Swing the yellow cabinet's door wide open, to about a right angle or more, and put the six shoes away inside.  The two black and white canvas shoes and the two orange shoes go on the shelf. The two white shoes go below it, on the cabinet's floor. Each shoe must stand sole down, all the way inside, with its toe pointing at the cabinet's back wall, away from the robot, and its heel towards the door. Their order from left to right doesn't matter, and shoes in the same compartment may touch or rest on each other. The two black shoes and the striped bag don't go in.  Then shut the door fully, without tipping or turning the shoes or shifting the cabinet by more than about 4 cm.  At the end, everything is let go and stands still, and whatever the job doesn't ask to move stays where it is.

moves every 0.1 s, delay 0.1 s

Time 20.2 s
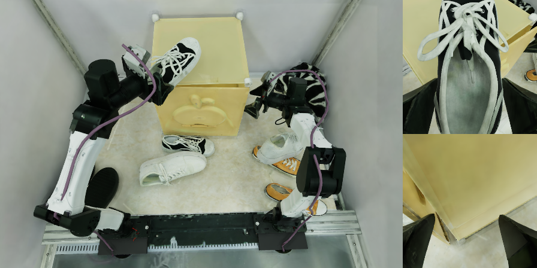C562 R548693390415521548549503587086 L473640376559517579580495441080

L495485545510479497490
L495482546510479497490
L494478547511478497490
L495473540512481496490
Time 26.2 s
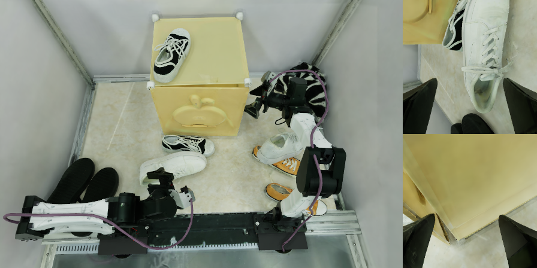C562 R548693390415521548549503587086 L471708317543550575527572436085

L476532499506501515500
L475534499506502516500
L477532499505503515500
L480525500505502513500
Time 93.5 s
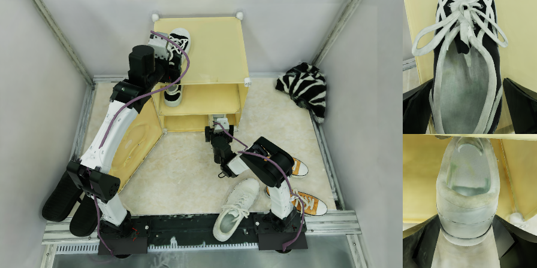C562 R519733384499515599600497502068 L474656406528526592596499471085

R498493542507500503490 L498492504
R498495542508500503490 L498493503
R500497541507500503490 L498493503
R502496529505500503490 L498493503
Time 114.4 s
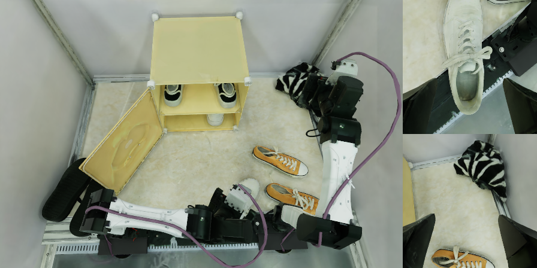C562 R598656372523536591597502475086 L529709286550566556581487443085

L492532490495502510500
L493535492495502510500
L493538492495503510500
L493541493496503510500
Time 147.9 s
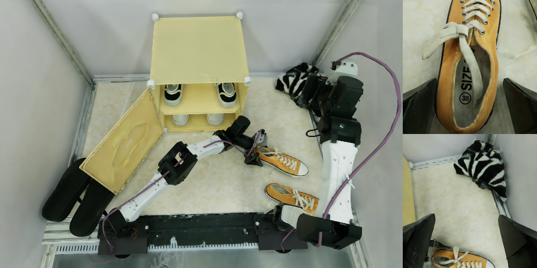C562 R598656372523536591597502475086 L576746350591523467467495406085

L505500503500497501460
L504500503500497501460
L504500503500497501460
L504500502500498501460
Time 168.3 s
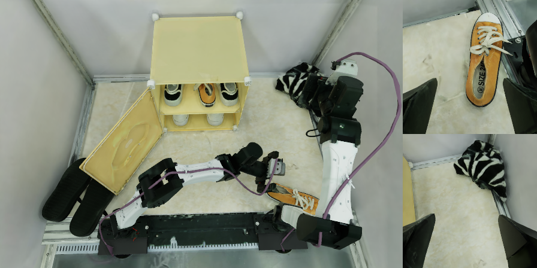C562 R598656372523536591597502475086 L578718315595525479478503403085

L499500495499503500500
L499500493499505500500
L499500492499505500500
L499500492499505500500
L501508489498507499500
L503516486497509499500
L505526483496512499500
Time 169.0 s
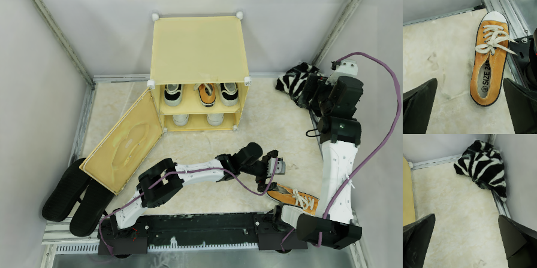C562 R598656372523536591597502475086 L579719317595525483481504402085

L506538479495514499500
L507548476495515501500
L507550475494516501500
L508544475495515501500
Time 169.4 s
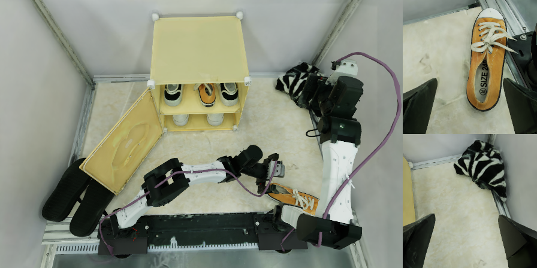C562 R598656372523536591597502475086 L580724315595523478477503403085

L510538477496514501500
L510535479496512501500
L510536480496511502500
L507537480496510502500
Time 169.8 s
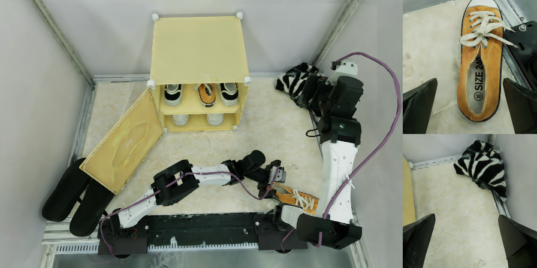C562 R598656372523536591597502475086 L584735312593524471470500404085

L505537481496510503500
L501529483496509503500
L499520486496508502500
L496518488497507502500
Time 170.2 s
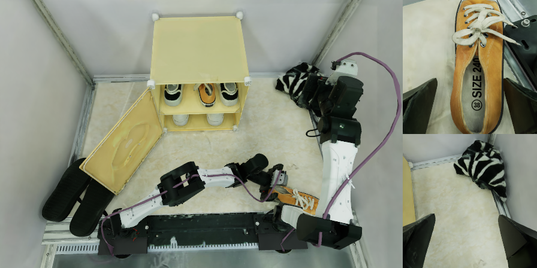C562 R598656372523536591597502475086 L587741309592524468467499406085

L496518488497507502500
L496518488497507502460
L496517488497507502460
L496517489497506502460
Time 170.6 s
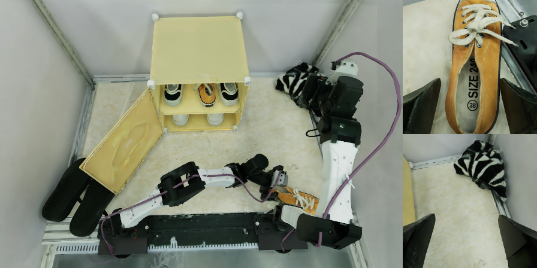C562 R598656372523536591597502475086 L587741308591524467466499406069

L496517492498505502460
L496517492498505502460
L496517492498505502460
L494507497497505501490
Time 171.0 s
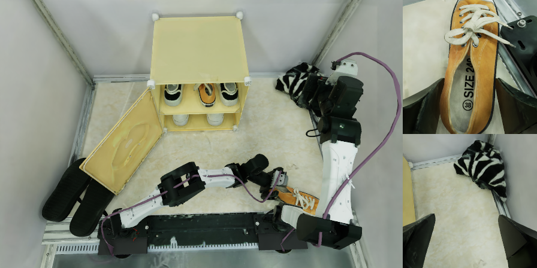C562 R598656372523536591597502475086 L587741308591524466466498406064

L492497501497505500490
L488482508496504498490
L484467512495504497490
L477458515494498498490
L472450517494491499490
L470445515495484500490
L474443513497479499490
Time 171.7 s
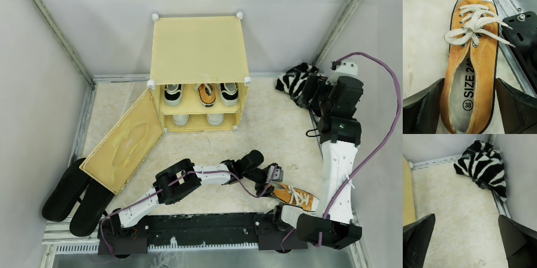C562 R598656372523536591597502475086 L581739312591527470471491405064

L475444512499477498490
L474449514500475498490
L472452515501474498490
L471454513502473498490
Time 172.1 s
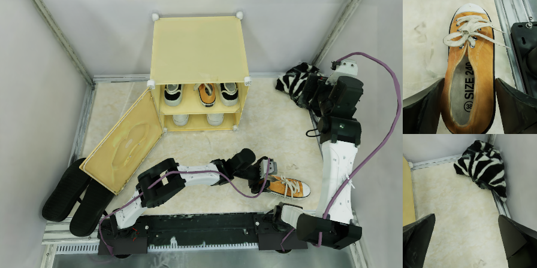C562 R598656372523536591597502475086 L571730317594532492495489401063

L468453513503473497490
L466452515505473496490
L463452517505473495490
L462452519506472494490
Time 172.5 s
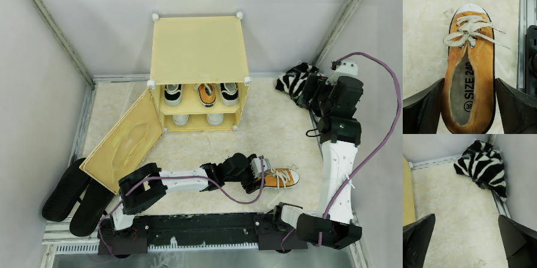C562 R598656372523536591597502475086 L561723320592536517521492403063

L472460515505479494490
L471463514505480494490
L468465513505480494490
L471472510504483495490
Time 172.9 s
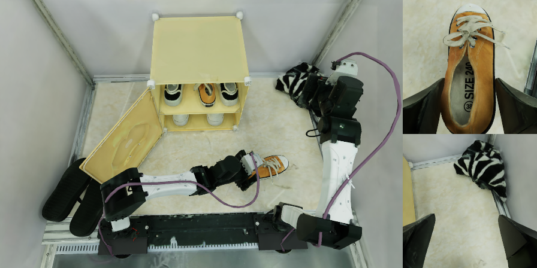C562 R598656372523536591597502475086 L551715325585535539542497409063

L467468510505481494490
L465463512505480493490
L467468510505482493490
L463467511505481493490
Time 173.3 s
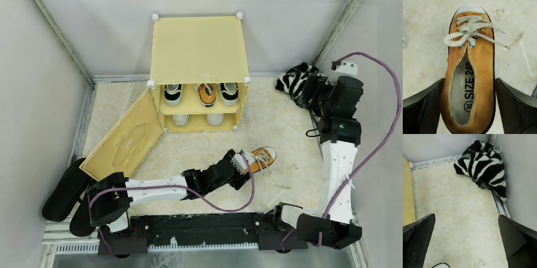C562 R598656372523536591597502475086 L541710327577534554557501418063

L461468511505479493490
L463474509505481494490
L459475509505480494490
L456476509505479494490
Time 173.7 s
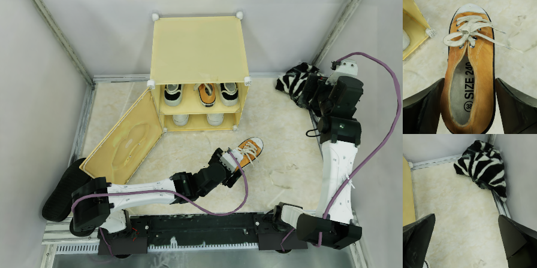C562 R598656372523536591597502475086 L531703330567530568570504429063

L458479509505480494490
L454479508505479494490
L452480508505478494490
L454484507504479494490
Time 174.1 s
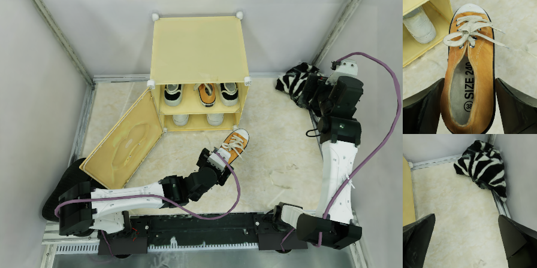C562 R598656372523536591597502475086 L519698331555526579581505442063

L451486506505478494490
L450488505505478494490
L451491504505479495490
L454492504505481495490
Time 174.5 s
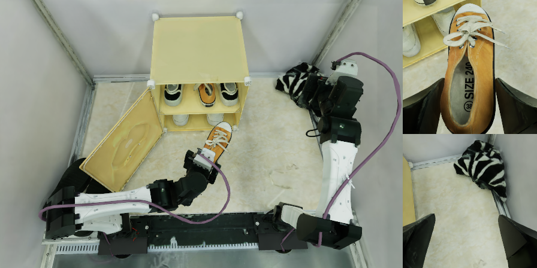C562 R598656372523536591597502475086 L508694332543521588590504456063

L460493504505482496490
L465497503504485497490
L470499502503487498490
L474501502502489498490
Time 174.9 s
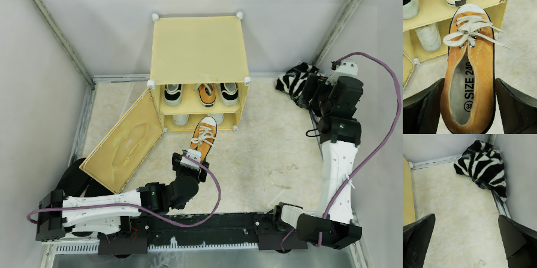C562 R598656372523536591597502475086 L497691332530515594595501470063

L478502501502491499490
L482503501502492499490
L483504500502493500490
L483504501502493500490
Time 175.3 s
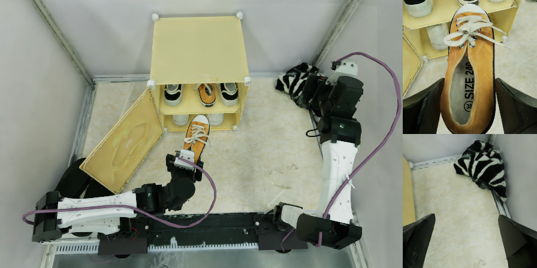C562 R598656372523536591597502475086 L491690332523513596597500477063

L482503501502493500490
L483503501502493500490
L486503500502494500490
L489504500501496501490
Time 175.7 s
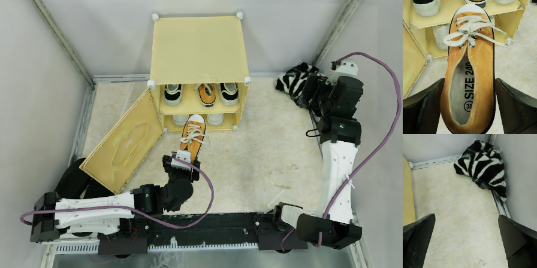C562 R598656372523536591597502475086 L489689333519512597598499481063

L491506500501497501490
L492506501501497501490
L492506501501497501490
L493505501501497501490
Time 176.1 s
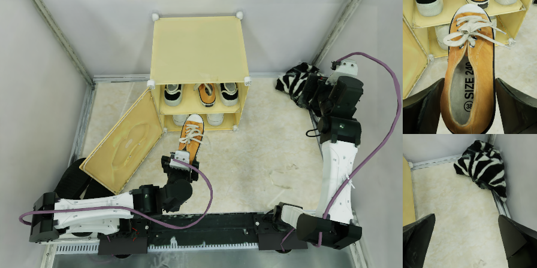C562 R598656372523536591597502475086 L488689332519511598598499481063

L493504501501497501490
L494504501501497501490
L494504501501497501490
L494504501501497501490
L494504501501497501490
L494504501501497501490
L494504501
L496503500
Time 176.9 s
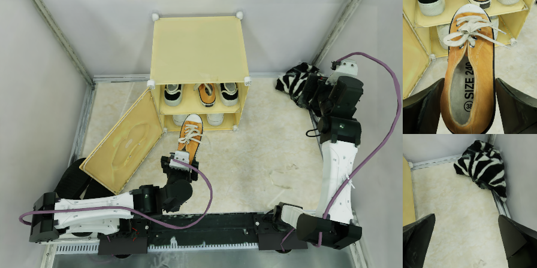C562 R598656372523536591597502475086 L487689332518511598598499482063

L498501500
hold
hold
hold
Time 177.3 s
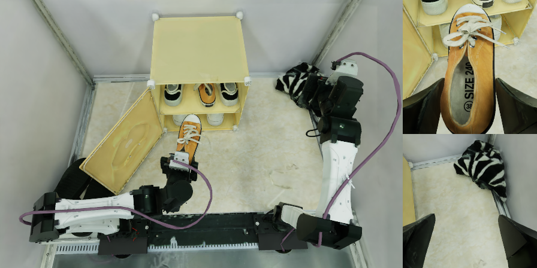C562 R598656372523536591597502475086 L486690333516511598599501484063

L501497504504500499490
L503494508508499500490
L507490519513499501490
L511484530516498502490
L515485541513498501490
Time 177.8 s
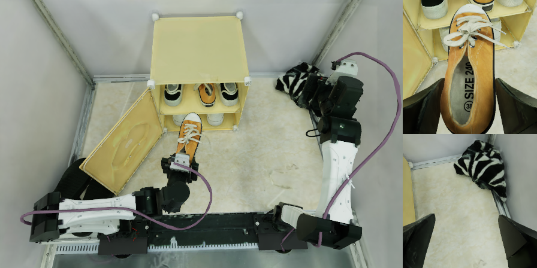C562 R598656372523536591597502475086 L486691333516507598599502484063

L518487547510499500490
L521488546506503499490
L524488545505505498490
L527484546504506497490
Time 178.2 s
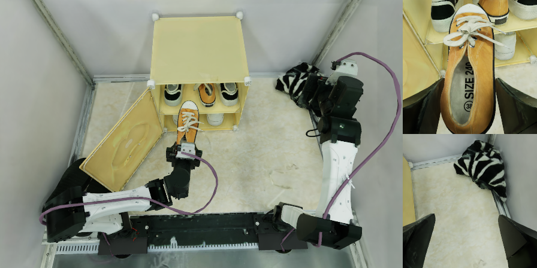C562 R598656372523536591597502475086 L487693348507499600599508494063

L527481543504507495490
L525482544504506495490
L522484546504506495490
L520485542504505495490
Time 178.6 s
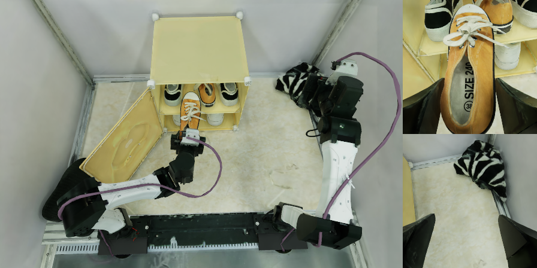C562 R598656372523536591597502475086 L489694360505500600600508495063

L519485544504505496490
L519485545504505495490
L519483542505505495490
L517485544505504495490
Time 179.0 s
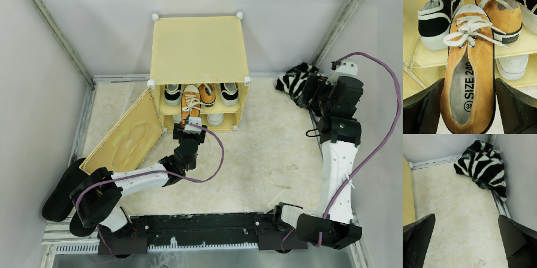C562 R598656372523536591597502475086 L490697372502501600600509498063

L517488544504504495490
L515493536503504495490
L512499528501504495490
L509504517500504495490
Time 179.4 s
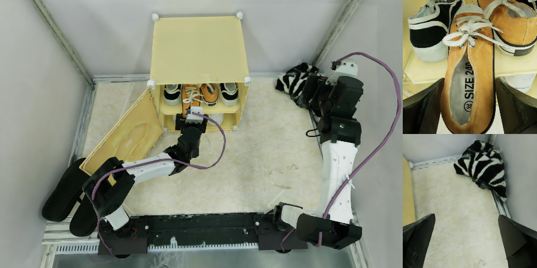C562 R598656372523536591597502475086 L491699382499501600600509501063

L509506512499503495490
L508506512499503497490
L508505511499504498490
L508505511499504500524
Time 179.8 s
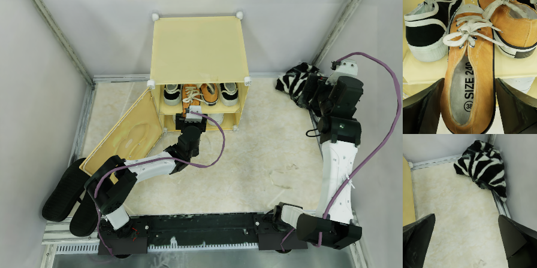C562 R598656372523536591597502475086 L491700383498501600600505502063

L508505511498504500524
L507505502497504499522
L507505492496504499500
L506506476494504499500
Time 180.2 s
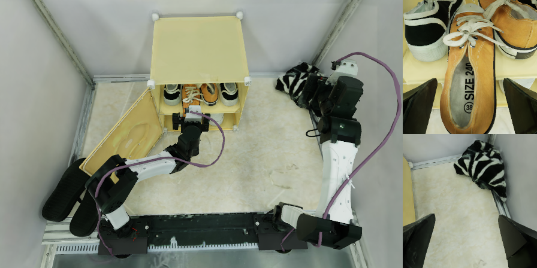C562 R598656372523536591597502475086 L491700384497501600600503503085

L502506464492503499500
L502505467492503500500
L499507465491502500500
L496513464490501501500
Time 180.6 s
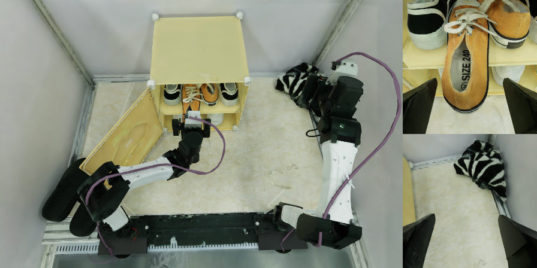C562 R598656372523536591597502475086 L492698375498504600600498502085

L495520465489501503500
L496519467490502503500
L496517481492501504460
L495518491493501505460
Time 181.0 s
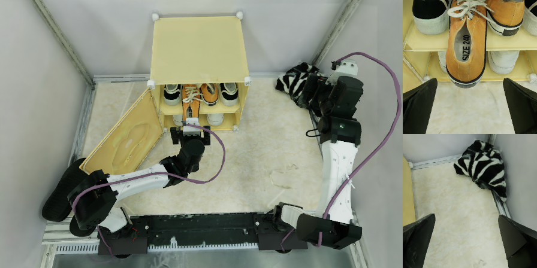C562 R598656372523536591597502475086 L492698366498509600600495502080

L497517496494501505460
L499516497495502505487
L499514507496503505491
L500513516496503505500
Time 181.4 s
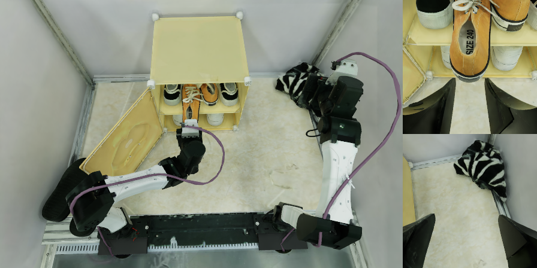C562 R598656372523536591597502475086 L490699365496511599600495504035

L501513526496503505500
L504513534496504505500
L508510538496505505500
L510505540497506503500
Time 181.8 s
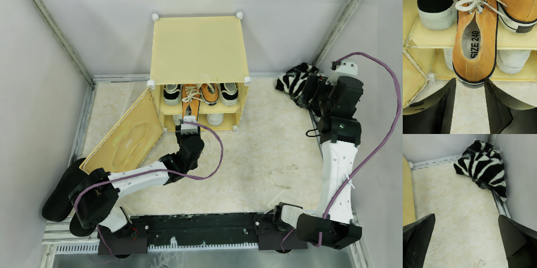C562 R598656372523536591597502475086 L489701370495512599600496506034

L506506542497505504500
L503508544497505504500
L503508545497505504500
L503508545497505504500
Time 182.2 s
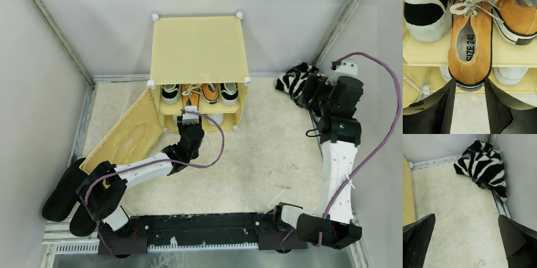C562 R598656372523536591597502475086 L490701379495512599600496505035

L504507545498505504500
L505508545499506504500
L505508542499506504500
L505509539499506503500
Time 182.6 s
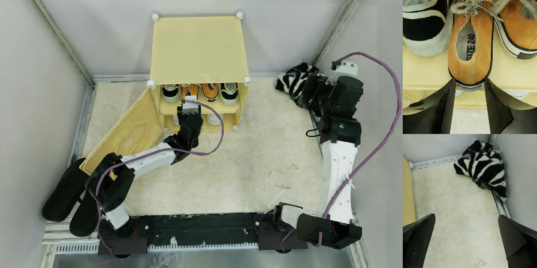C562 R598656372523536591597502475086 L489701390494512599600496507035

L505509529498506503500
L505509520498506503500
L505507502497506504511
L505505488497506504511
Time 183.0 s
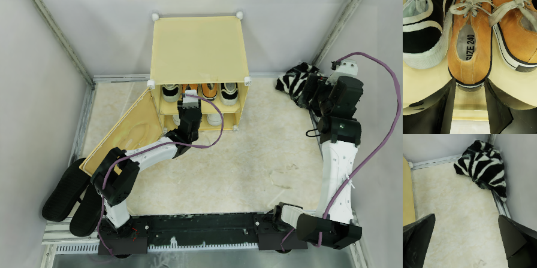C562 R598656372523536591597502475086 L490701396494510599600496506036

L507504474497506504509
L507502461497505504500
L510496452498505503500
L508495463498504502500
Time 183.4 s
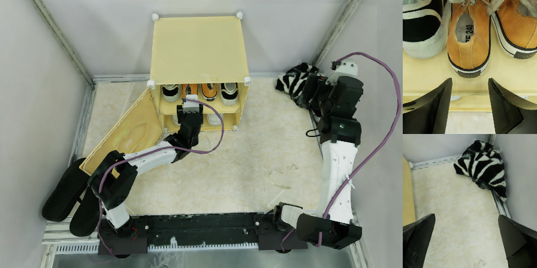C562 R598656372523536591597502475086 L491701389496511599600498504045

L496488463496503505500
L486483461492502508500
L471471462488504513500
L461458467485506515500
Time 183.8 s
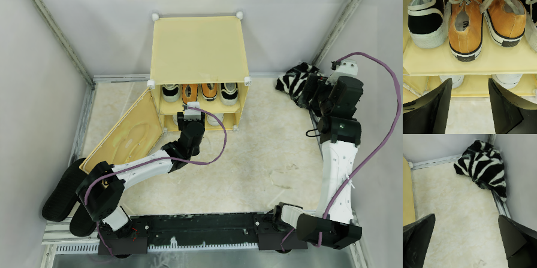C562 R598656372523536591597502475086 L491694378498511599600499502045

L452456474483508516500
L451456477481511515500
L449465474479514515493
L450472469478517515493
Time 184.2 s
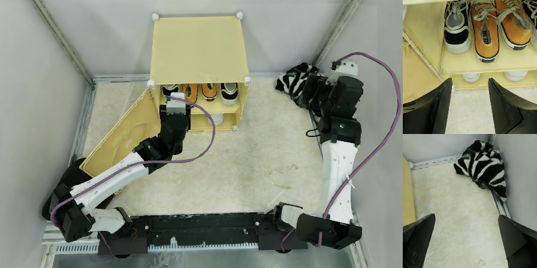C562 R598656372523536591597502475086 L479676370498517599600503501045

L452476464478520512466
L454476461479522509471
L455475459480525504479
L458473458482527501500
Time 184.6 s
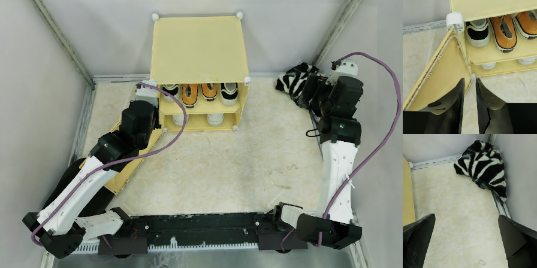C562 R598656372523536591597502475086 L462661363505528596599507493011

L464481464484525500500
L472490471486523500500
L480498477487522499500
L491504483488520499500
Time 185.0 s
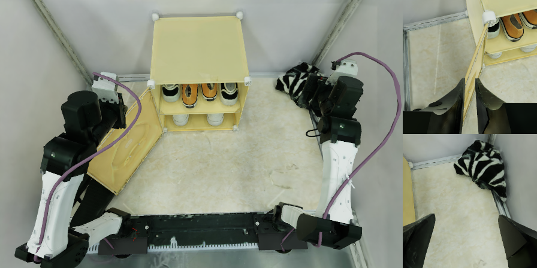C562 R598656372523536591597502475086 L441647355515535592598503483010

L492507489489516499500
L494510492490514499500
L491510495491511499500
L489507496492508498500
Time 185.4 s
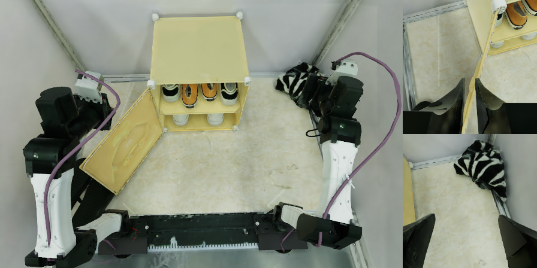C562 R598656372523536591597502475086 L433648353519542589598501479010

L494505496494509498500
L500503497495509498500
L502504497496509498500
L503503497496508498500
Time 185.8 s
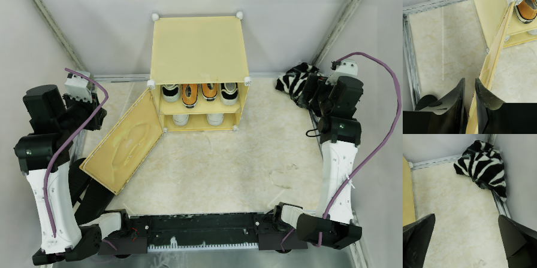C562 R598656372523536591597502475086 L427649353518545587598500480010

L501504498496507498500
L500503498496506498500
L500503498496506498500
L501503498497506497500
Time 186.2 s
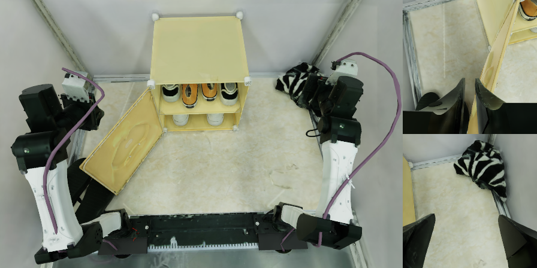C562 R598656372523536591597502475086 L425650352517547586598500481010

L504502498497507497500
L506501498498508497500
L509501498498508497500
L509501499498508497500
